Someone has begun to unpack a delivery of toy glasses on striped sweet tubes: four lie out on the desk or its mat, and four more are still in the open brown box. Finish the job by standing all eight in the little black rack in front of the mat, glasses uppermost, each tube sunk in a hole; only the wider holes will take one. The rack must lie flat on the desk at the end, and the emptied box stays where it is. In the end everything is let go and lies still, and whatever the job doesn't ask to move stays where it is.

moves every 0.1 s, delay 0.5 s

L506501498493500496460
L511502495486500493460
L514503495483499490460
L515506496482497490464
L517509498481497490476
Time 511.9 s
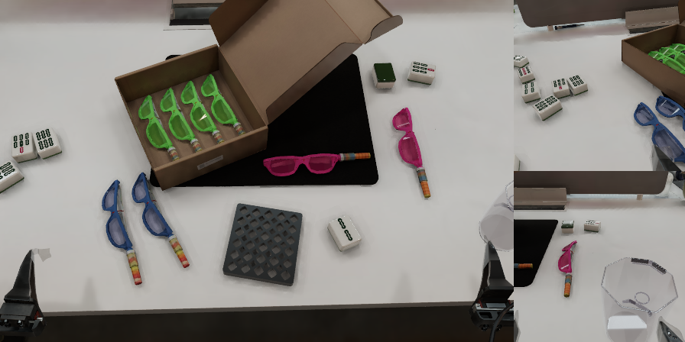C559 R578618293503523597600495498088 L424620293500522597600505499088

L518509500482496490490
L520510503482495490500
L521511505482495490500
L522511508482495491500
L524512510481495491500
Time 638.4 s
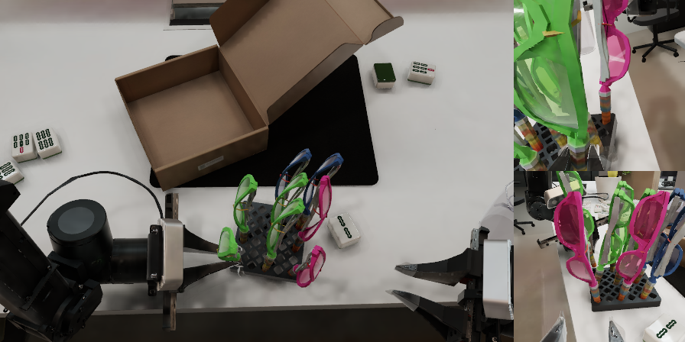C559 R541625288405510531530496595028 L492639297599509507505523403010

L500503500
L500502499
L499500498
L499501498
L500501498
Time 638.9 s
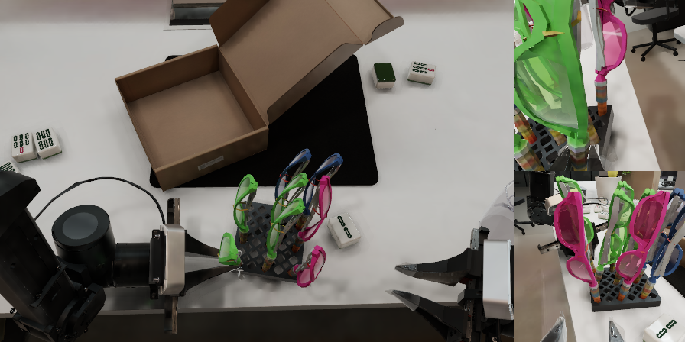C559 R541625288405510531530496595028 L492642297599509507504522403010

L500501498
L500502500496499502491
L500504502492499502490
L501505504487499503490
L501505505485499504490
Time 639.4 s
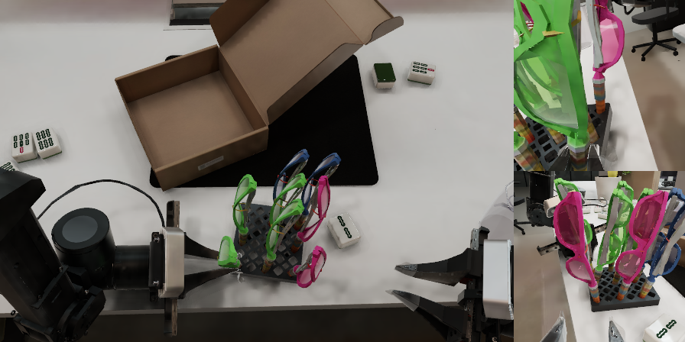C559 R541625288405510531530496595028 L492642297599509507505523403010

L501506506483498505491
L500505506484498505491
L500504506487498504490
L501502507491499504490
L500501505494499503490
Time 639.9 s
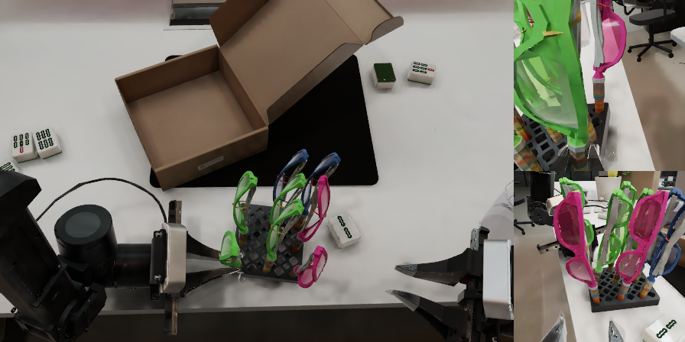C559 R541625288405510531530496595028 L493643297599511505503516401010

L499501503497499502490
L499501502
L499500502
L499500502
L499501502
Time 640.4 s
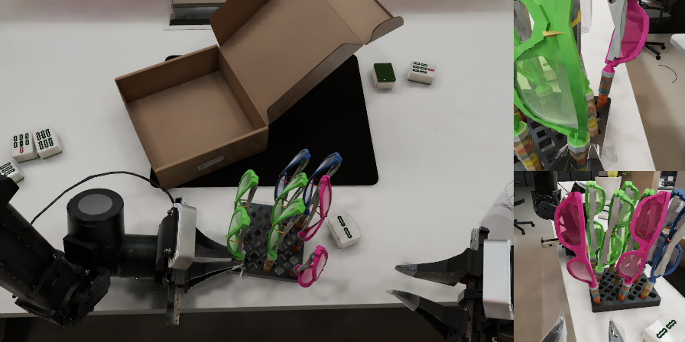C559 R541625288405510531530496595028 L493644299598517503504497400010

hold
hold
hold
L500500501500499500519
L500500501500499500519
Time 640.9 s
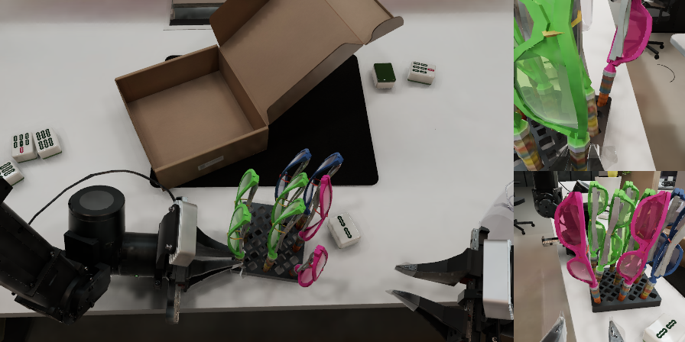C559 R541625288405510531530496595028 L493644299598518503504496400010

L499500501500499500515
L498498499
L492497499
L487495498
L479491494500498499500
L476490490500496499500
L483491492500497499500
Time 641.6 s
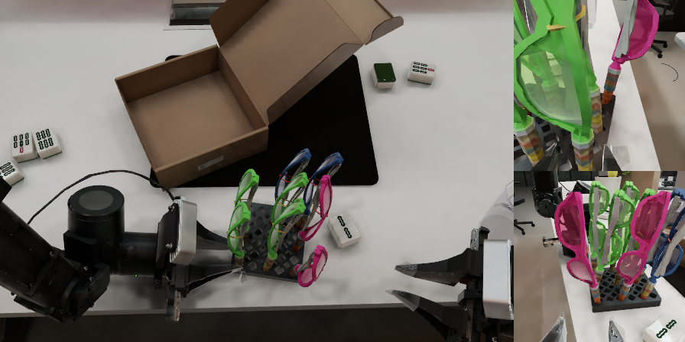C559 R541625288405510531530496595028 L493644300598519505506496400027

L487492494501498499500
L487492494501498499500
L487493494500498499500
L491495494500499499500
L493496494
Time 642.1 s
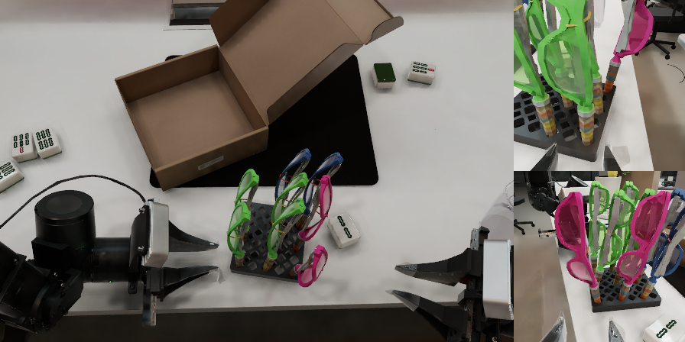C559 R541625288405510531530496595028 L484642299598519511512495401027

L494496494
L494496495500501499500
L494497494
L494496494
L495496495500501499500
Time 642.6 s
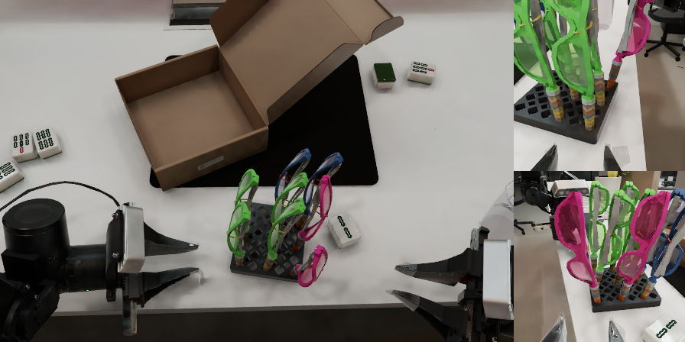C559 R541625288405510531530496595028 L479639297597519517518496402027

L498498495
L500499496
L501498497
L501498497
L501498497
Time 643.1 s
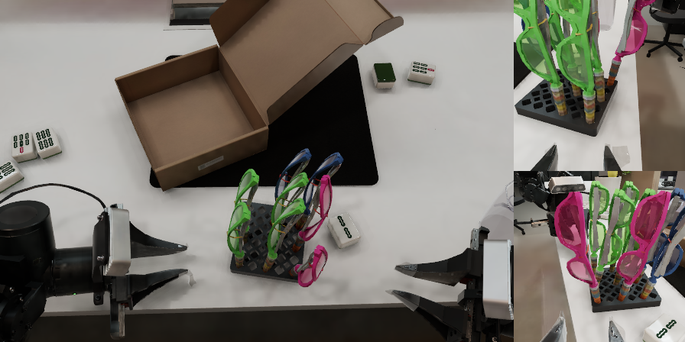C559 R541625288405510531530496595028 L475638296596519518519496402027

L501498497
L501499498
hold
hold
hold
hold
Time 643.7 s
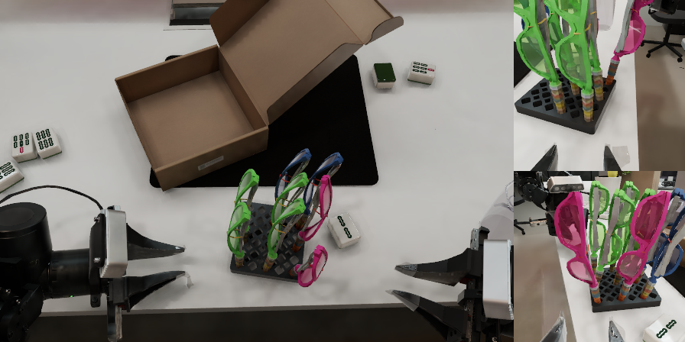C559 R541625288405510531530496595028 L475638296597519518519496402027

hold
hold
hold
hold
hold
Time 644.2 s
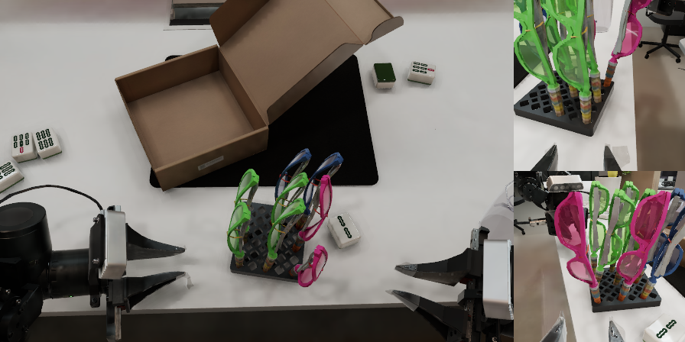C559 R541625288405510531530496595028 L475637295597518517518496402027

hold
hold
hold
hold
hold
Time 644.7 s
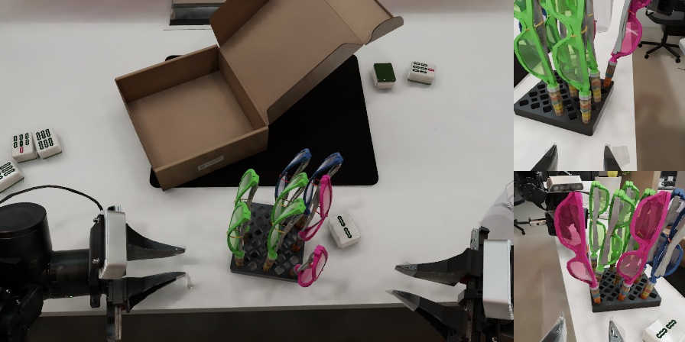C559 R541625288405510531530496595028 L475638295597518517518496402027

done
